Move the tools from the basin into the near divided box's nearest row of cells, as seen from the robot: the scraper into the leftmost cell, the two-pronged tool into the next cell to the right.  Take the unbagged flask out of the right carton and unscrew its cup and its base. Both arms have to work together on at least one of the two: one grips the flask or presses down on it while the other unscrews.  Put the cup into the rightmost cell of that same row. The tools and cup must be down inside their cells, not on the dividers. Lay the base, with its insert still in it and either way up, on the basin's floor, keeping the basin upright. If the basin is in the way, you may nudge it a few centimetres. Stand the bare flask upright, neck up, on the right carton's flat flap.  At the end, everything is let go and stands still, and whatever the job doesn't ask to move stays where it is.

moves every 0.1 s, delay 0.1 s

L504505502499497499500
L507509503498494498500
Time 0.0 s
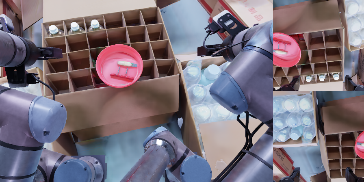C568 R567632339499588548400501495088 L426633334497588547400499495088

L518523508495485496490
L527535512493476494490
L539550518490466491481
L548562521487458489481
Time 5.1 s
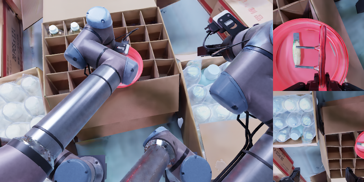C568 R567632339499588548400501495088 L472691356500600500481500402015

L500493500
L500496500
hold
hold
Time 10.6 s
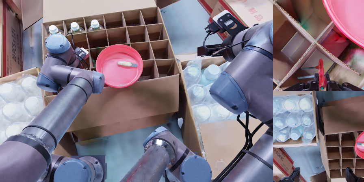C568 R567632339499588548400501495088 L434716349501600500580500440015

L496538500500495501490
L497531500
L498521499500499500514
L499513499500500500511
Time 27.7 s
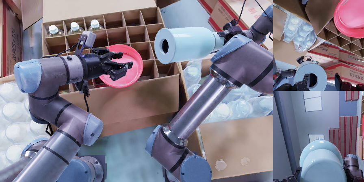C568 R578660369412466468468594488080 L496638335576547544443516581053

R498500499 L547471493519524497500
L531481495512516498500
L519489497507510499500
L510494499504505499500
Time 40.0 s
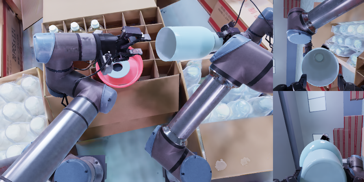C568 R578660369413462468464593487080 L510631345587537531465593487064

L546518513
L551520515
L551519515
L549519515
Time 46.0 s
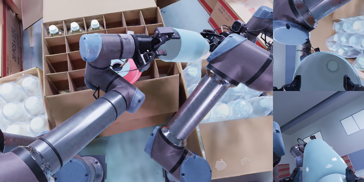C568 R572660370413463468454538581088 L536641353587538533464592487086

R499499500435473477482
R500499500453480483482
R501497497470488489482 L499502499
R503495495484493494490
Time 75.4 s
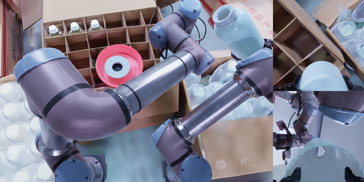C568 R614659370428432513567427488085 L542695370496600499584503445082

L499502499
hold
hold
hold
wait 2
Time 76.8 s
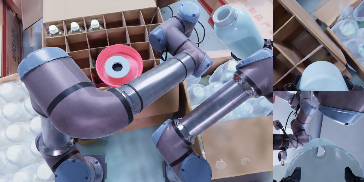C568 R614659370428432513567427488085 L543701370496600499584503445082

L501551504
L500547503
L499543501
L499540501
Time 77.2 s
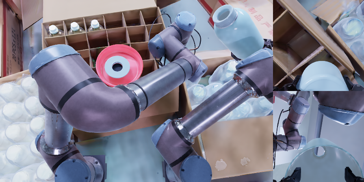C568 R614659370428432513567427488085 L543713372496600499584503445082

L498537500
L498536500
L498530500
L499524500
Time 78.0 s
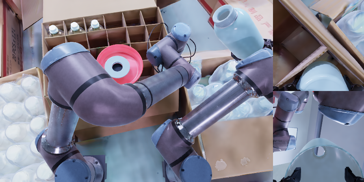C568 R614659370428432513567427488085 L542727371496600499584503445082

L500501501500500500505
hold
hold
hold
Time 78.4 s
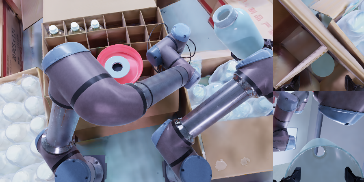C568 R614659370428432513567427488085 L542727372496600499584503445088

hold
hold
hold
hold
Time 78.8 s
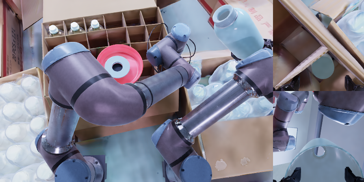C568 R614659370428432513567427488085 L542727372496600499584503445088

L500494500
L500489500
L501474500
L502460500
L502443500
L502430500500499498500
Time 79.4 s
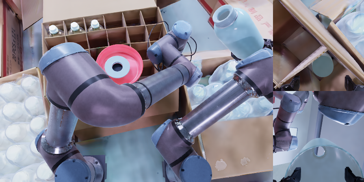C568 R614659370428432513567427488085 L542722372495600499584503445088

L498420500499497494500
L495414500499495491500
L490409501498492485500
L487406501497489480500
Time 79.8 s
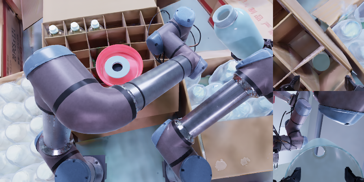C568 R614659370428432513567427488085 L542705372499600498585500447088

L489403501496487476500
L492401501495486473500
L500400501494485472500
L507399502493485471500
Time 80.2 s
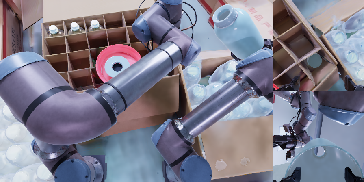C568 R614659370428432513567427488085 L540682372518598496588483456088

L517400502492485471500
L525401503491486472500
L534403503490486472500
L541405503490487473500
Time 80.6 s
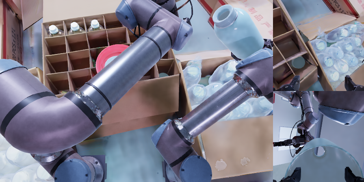C568 R614659370428432513567427488085 L543659373541591494586459469088

L548409503490488474500
L553412503490489475500
L554422503490490478500
L553429502490492480500
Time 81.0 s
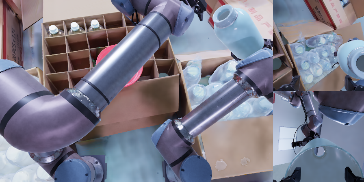C568 R614659370428432513567427488085 L554636374561579493577439481088

L544444501492494484500
L536457501494495488500
L524473500496497492500
L515484500497498495500
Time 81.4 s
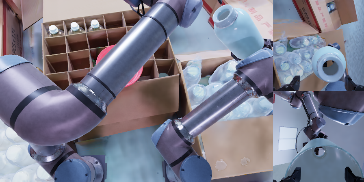C568 R614659370428432513567427488085 L565622375572569492569428490088

L509492500498499497500
L505497500
L503499500
hold
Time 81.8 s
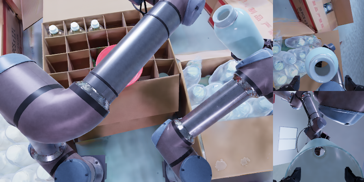C568 R614659370428432513567427488085 L568619375574567491566426493088

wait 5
L503503499
L508507499501501501500
L518515498
L526523498
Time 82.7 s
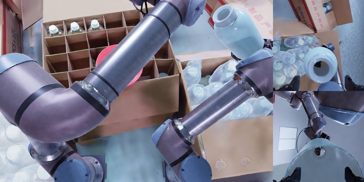C568 R614659370428432513567427488085 L569619375574566491566425492088

L531527497500501501500
L533529497
L531528497
L528527497
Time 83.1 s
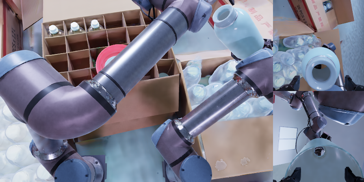C568 R614659370428432513567427488085 L576625374574567491566426492088

L523522497
L518518497
L512512498
L507508499
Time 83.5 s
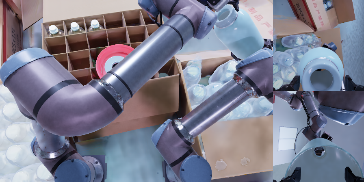C568 R614659370428432513567427488085 L582630373574567490566426491088

L503505500500500501477
L501503500500500501477
L499501500500500501477
hold
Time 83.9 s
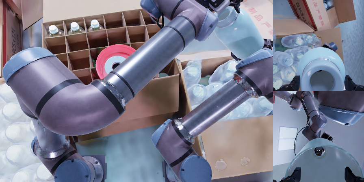C568 R614659370428432513567427488085 L583632373573567490567426492082

L499499500500500500489
L499499501500500500488
L499499501500500500488
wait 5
R499500500500500500488
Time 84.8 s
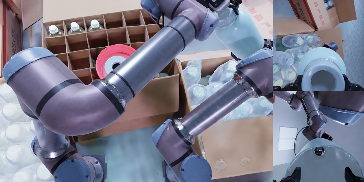C568 R614659370428432513567427488085 L583632373573568490567426492077

R499500500500500500488
R500500500500500500488
hold
R500501500500500500495
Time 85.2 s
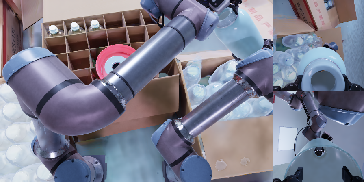C568 R614659370428432513567427488075 L583632373573568490567426492077

hold
hold
R500500500
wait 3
L498498500
R501501500 L495496500
R502502500 L489490501
R503503499 L482484502
R505504499 L473478504501500502490
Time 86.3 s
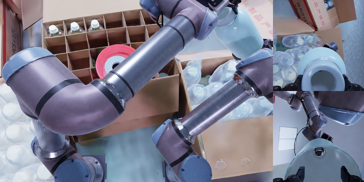C568 R614659370428432513567427488073 L582631374573568490567426492077

R506505499 L466475505501500504490
R506505499 L457480507502500510490
R505505499 L450485509502500516490
R504503500500500494500 L443494511503500524490
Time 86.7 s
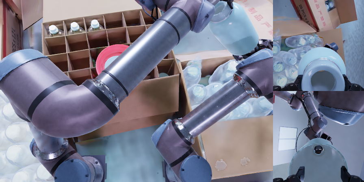C568 R615660370428432513567427488073 L574626375571570491570429491077

R503502500500499488500 L438500513504501530490
R502500502499498476500 L435508514504501534490
R501498503499498466500 L433514515505501536490
R502496504499497455500 L434524515504501538490
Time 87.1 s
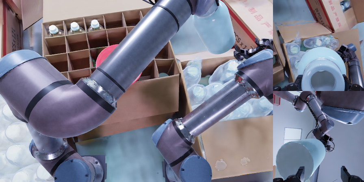C568 R615661370422438512561421489073 L561625378553584493583446489077

R503496505498497448500 L435530514505501538490
R504496506498497444500 L438537513505501538490
R505495507498497441500 L440543513505500537490
R502494507498498440500 L448548511504500532490
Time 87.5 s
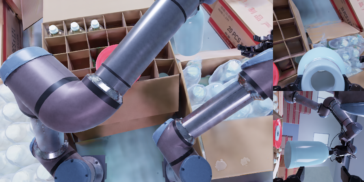C568 R615660371404474510525404491073 L545632381525597496596475487077

R500493507499498440500 L455551510503500528490
R490490506499498439500 L467554507502500520490
R481488505499497440500 L477557504501500514490
R472486504498497440505 L485554502501500509490
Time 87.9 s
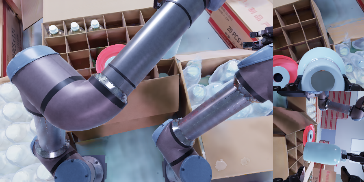C568 R614659372403523507476403492073 L534644384502600499599498487077

R466484503498497440505 L491551501501500505490
R461482503498497440508 L494542499
R459481502499497439508 L496535499
R458480502499497439508 L497526499
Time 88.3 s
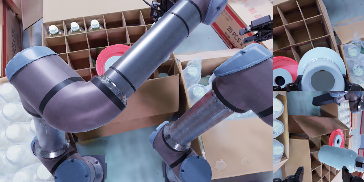C568 R606656372426567502433426492077 L532656384496600499599504487077

R458480502500497439507 L498518499
R461480502500497444507 L498511499
R463481503500498448506 L499506499
R471483502501498459505 L499503499
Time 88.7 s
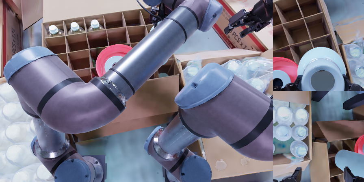C568 R596652373467594499406467489083 L531661384496600499599504487077

R477486502501499468500
R485490501501499479500
R491494501501500487500
R496496501500500493500
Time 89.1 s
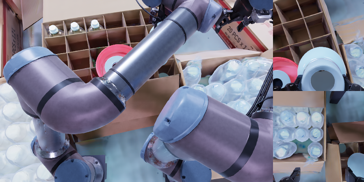C568 R590649373496600500401496488087 L531662384496600499599504487077

R498498500500500497500
hold
hold
hold
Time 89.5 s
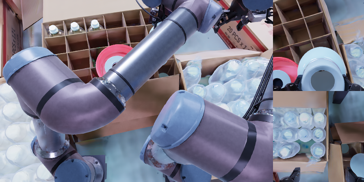C568 R589648373500600500401500488087 L531662384496600500599504487077

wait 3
L500501500
L500502500
L500503500
L500503500
L500504500
L500504500
L500504500
